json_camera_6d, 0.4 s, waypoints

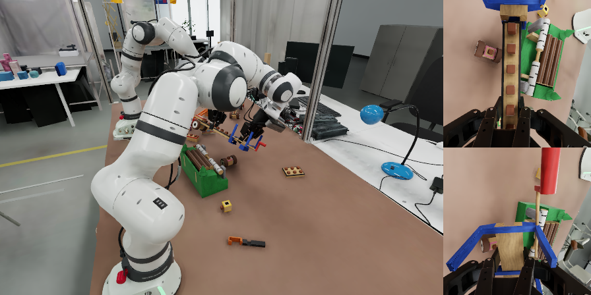R 102 -31 1033, -58 73 37, -65 -14 -75, 43. L -42 -104 1160, -28 96 7, -59 -11 -80, 32. Camera 716, 0 -85 -53
{"right": {"position": [0.102, -0.031, 1.033], "rotation": [0.493, 0.673, -0.551, -0.646, -0.141, -0.750], "gripper": 0.043}, "left": {"position": [-0.042, -0.104, 1.160], "rotation": [0.758, 0.262, -0.597, -0.590, -0.113, -0.799], "gripper": 0.032}}

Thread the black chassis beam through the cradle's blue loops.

{"right": {"position": [0.098, -0.034, 1.035], "rotation": [0.491, 0.679, -0.546, -0.643, -0.140, -0.753], "gripper": 0.004}, "left": {"position": [-0.038, -0.100, 1.154], "rotation": [0.757, 0.263, -0.598, -0.588, -0.124, -0.799], "gripper": 0.000}}
